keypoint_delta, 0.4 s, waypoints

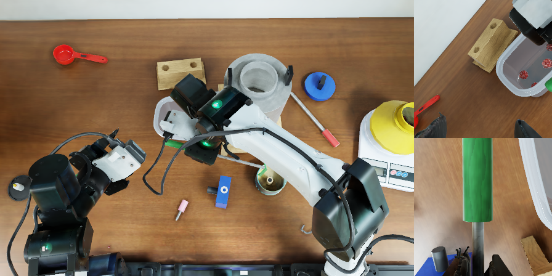R -26 757 249, -22 98 2, 35 6 94, 6. L -178 647 228, 30 46 84, 65 54 -53, 44. Camera 898, -1 94 35, 100 1 0

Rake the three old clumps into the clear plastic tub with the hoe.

R506492494495498501490498489 L513562515519525462587487478
